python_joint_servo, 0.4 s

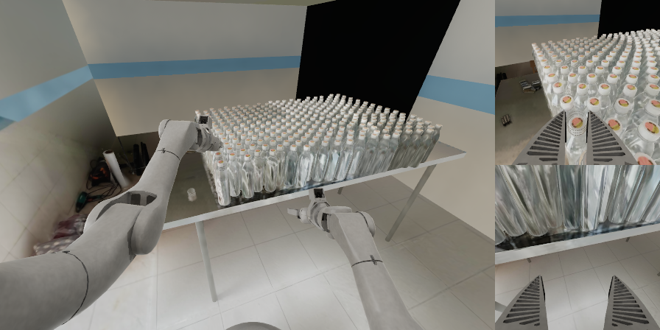R joints -68 0 -1 -101 -1 -54 1, 517 -220 27, 76 1 -66, 2 -100 0, 119. L joints 27 3 8 -70 -7 54 -1, 731 171 238, 83 -10 -54, -13 -99 0, 37. Base. Camera -106 24 675, 84 0 -55, 0 -100 -1
right.servo_j([-1.191, 0.005, -0.013, -1.768, -0.019, -0.941, 0.015])
right.gripper.move(0.119)
left.servo_j([0.475, 0.055, 0.135, -1.213, -0.125, 0.948, -0.022])
left.gripper.move(0.037)
base.move(0.000, 0.000, 0.000)

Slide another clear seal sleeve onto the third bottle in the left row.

left.servo_j([0.481, 0.055, 0.136, -1.205, -0.124, 0.935, -0.023])
left.gripper.move(0.036)
